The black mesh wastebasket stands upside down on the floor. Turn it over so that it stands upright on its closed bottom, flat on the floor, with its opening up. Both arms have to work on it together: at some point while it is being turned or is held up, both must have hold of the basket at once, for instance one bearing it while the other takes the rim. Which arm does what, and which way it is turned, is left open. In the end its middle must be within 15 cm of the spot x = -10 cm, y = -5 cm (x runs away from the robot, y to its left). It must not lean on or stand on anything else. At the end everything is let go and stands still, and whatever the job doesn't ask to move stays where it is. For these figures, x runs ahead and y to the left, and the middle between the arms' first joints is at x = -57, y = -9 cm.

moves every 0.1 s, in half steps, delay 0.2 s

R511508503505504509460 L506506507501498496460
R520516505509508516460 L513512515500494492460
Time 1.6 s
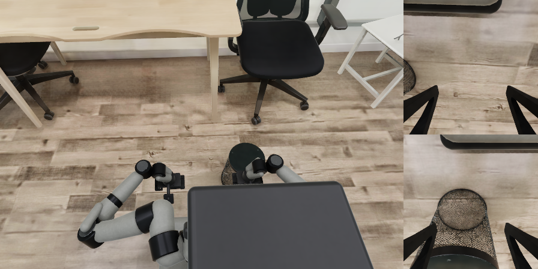C556 R550782364497600499400497496089e613724307 L461783361502600499400502493089e404725299

R543538498513512525460 L524520529500488485460e510514514
R554550493515516533460e505552397 L532526539500484479460e511516516
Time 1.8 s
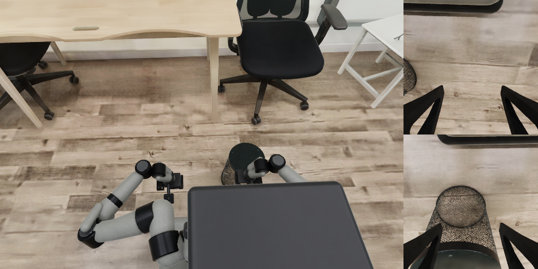C556 R552782367491599505400491500055e615722304 L463783362505600498400505491054e404726299

R569566485513524538470e479610377 L533522553506480476470
R577576479506532546487e457634373 L538526556505478474486
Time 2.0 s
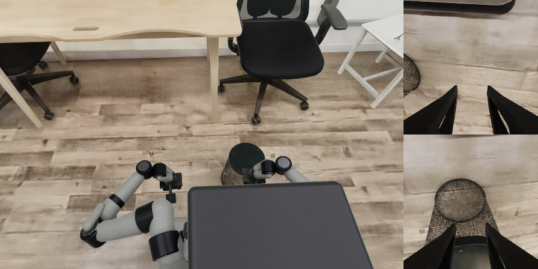C556 R555782369485598511401485502031e616723299 L465786363511599497401510489030e405728300

R583574485501540541500 L549532551504476470500
R574548504501538535500 L549538551504476468500e532562504
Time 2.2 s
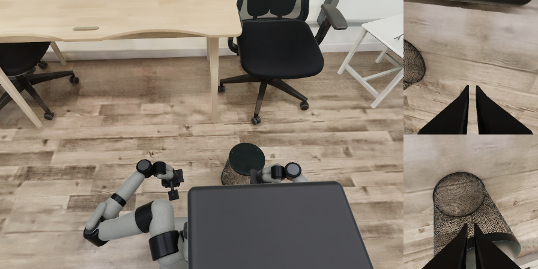C556 R565790368470593519406468511006e613735287 L470789370521598500404521481007e408733301

R578536518503540532500 L552536552504476463500e538562502
R578538518500540531500 L550536553504476463500
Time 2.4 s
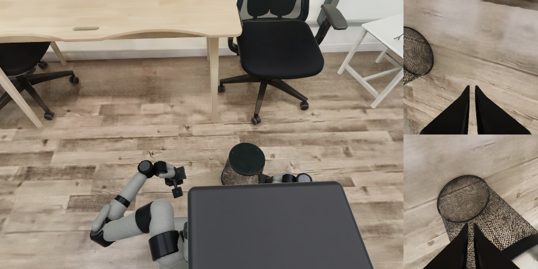C556 R570794368463590523411459520007e609742280 L474791373529596503408529475007e410737302

R571538518498540532500 L558538550504478462500
R566538521497538534500 L559538554504478462500
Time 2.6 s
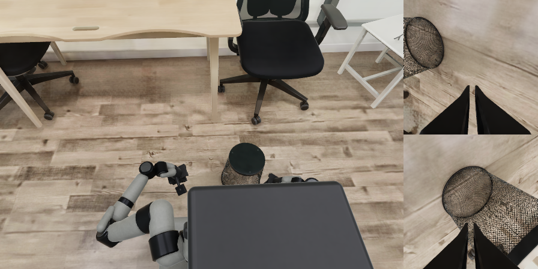C556 R580798371456584531422447534007e606747278 L480796379544590507416544468007e415745302

R558534530499536535500 L567536554503478460500
R554530537501536535500 L573536554505480457500
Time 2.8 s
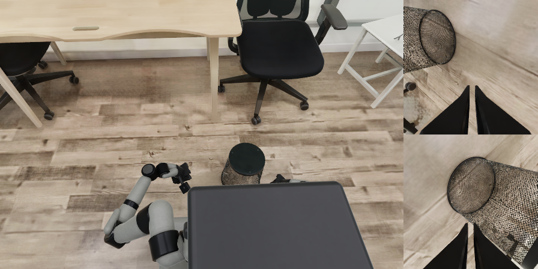C556 R585801372452581535432441543007e605749278 L484799383552585511423552463007e419750302

R535528544504532536500 L582536556504482455500
R522530550504530538500 L588536557502482456500
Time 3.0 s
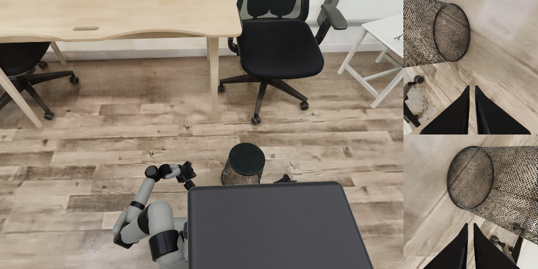C556 R591804376447574541445433551007e604751280 L491803389562576516434563459007e425756303

R504524553506526536500 L589528550501486460500
R492518552507522533500 L589522544503488464500
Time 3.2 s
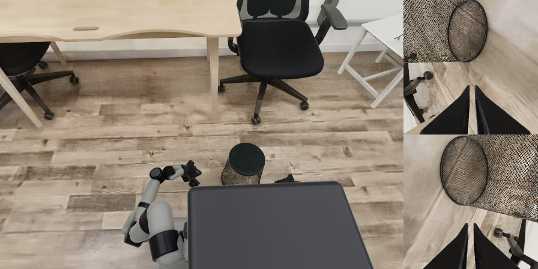C556 R595807380443567548461427556007e603752284 L498807394572566522447572456007e434761306

R481512545507514525500 L572514534503492474500
R478512533505510517500 L556504530503494481500
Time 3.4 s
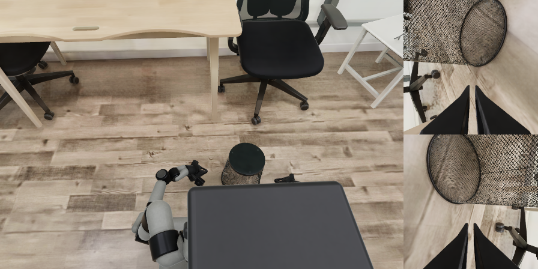C556 R595810384440559554475422557007e601754288 L507811398579556525460579453007e442765309

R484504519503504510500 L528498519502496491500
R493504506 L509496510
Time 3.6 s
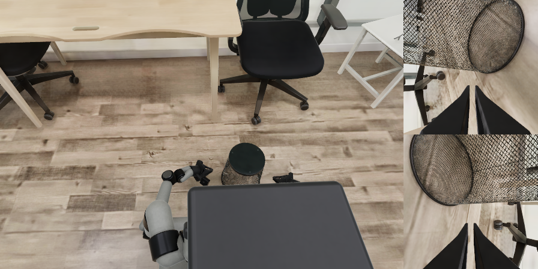C556 R593811389438552559485419556007e599756293 L515813401584547528469583453007e449766312

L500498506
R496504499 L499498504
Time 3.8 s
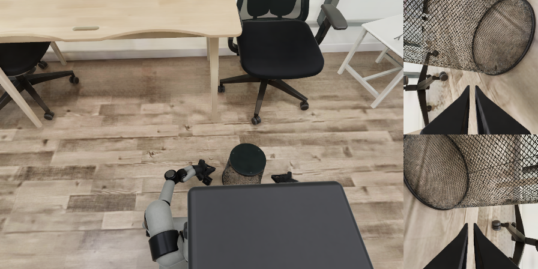C556 R593811390437551559487418556007e598756294 L516812402584546528470583453007e450766313

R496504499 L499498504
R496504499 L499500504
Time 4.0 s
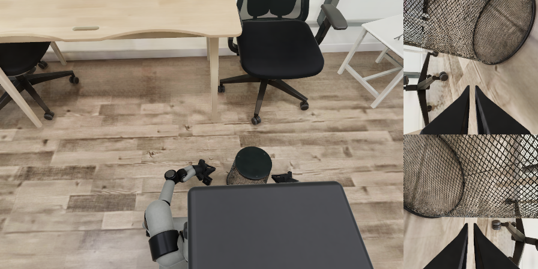C556 R593811390437551559487418556007e598756294 L516812402584546528470583453007e450766313

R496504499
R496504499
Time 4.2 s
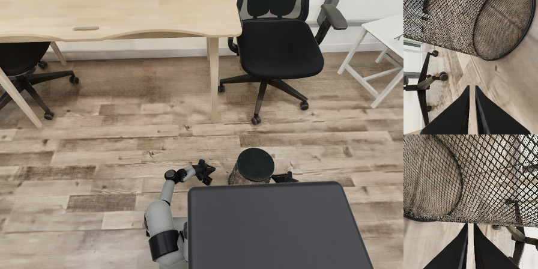C556 R593811390438551559487418556007e598756294 L516812402584546528470583453007e450766313

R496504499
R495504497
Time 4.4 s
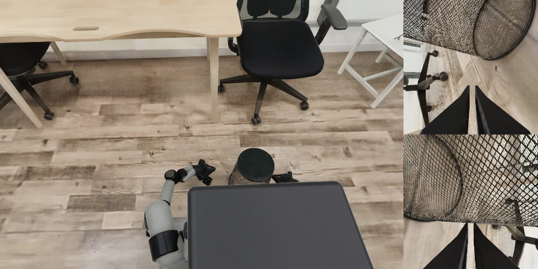C556 R593811390438551560487418556007e598756294 L516812402584546528470583453007e450766313

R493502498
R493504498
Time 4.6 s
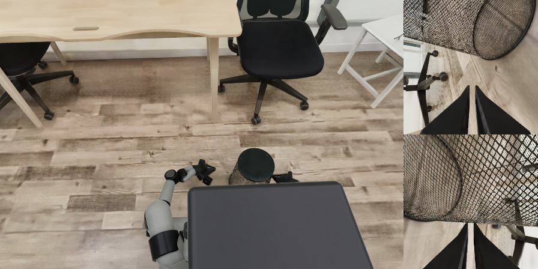C556 R594811390438551560487418556007e598756294 L516812402584546528470583453007e450766313

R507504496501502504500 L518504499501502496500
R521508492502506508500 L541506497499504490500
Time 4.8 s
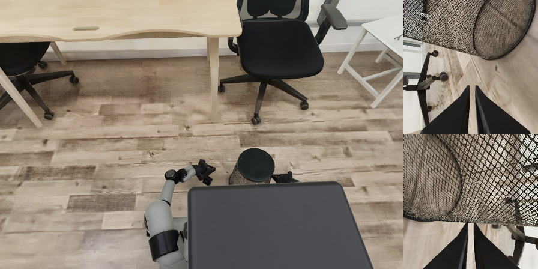C556 R594811390438551560487418556007e598756294 L516812402584546528470583453007e451766313

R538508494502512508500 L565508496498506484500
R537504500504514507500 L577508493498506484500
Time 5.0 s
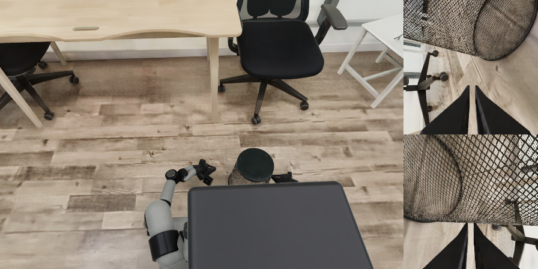C556 R594813389437549560490418556007e598757295 L519813403585545528472584453007e453766315

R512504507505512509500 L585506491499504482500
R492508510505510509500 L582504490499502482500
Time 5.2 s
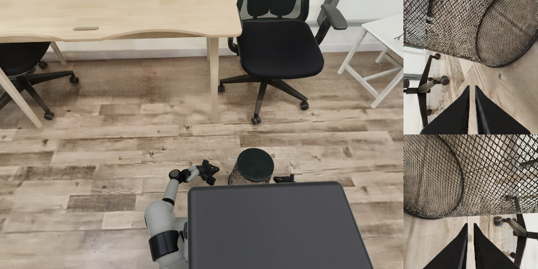C556 R597814389438547563495417556007e597757295 L526815402587541526475584453007e457766318

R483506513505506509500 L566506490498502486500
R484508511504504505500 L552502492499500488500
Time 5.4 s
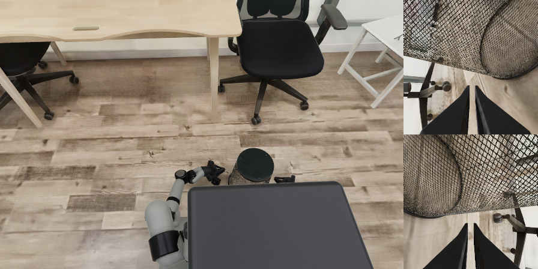C556 R597815389438544565498417555007e596758296 L532816402589537526479586453007e461765320

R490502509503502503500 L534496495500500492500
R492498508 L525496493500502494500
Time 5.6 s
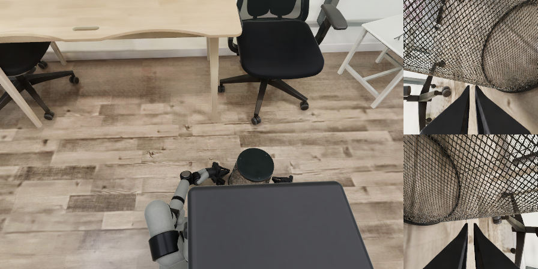C556 R593816390438541566502416554007e595759296 L539816401591532526483586452007e465765322

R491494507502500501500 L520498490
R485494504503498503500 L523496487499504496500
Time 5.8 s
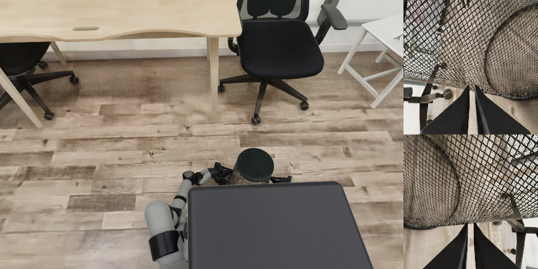C556 R593817390438541567503416554007e594760296 L540816401592531526484587453007e466764322

R480492503503496503500 L527492486499506496500
R473492501503494503500e503498497 L533490483498506494500
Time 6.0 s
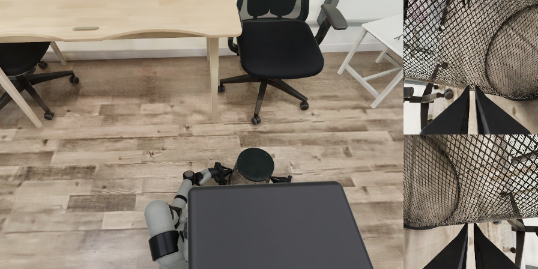C556 R593817391438541567503416554007e594760297 L540816401592530526484587453007e466764323

R473492501504494505500e503498497 L531490483498506494500
R475492501502494506500 L531490483498506494500
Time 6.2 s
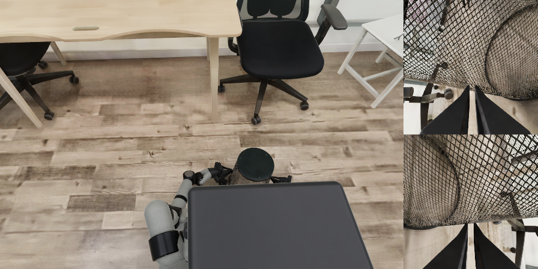C556 R593817391438541567503416554007e594760296 L540816401592531526484587453007e466764323

R475494499502494506500 L533490483498506494500
R475494499501494504500 L532490481498506494500
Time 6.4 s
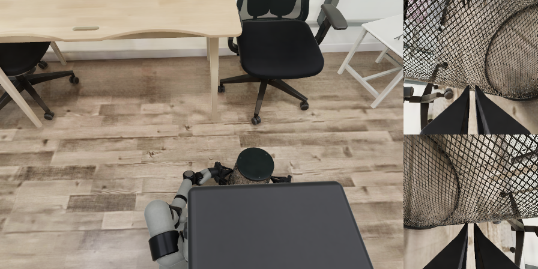C556 R593817391439540568503415553007e595759296 L540816402591531526484587453007e466764323

R475494499503494503500 L532490481498506494500
R475492501503494503500 L532490481499506496500
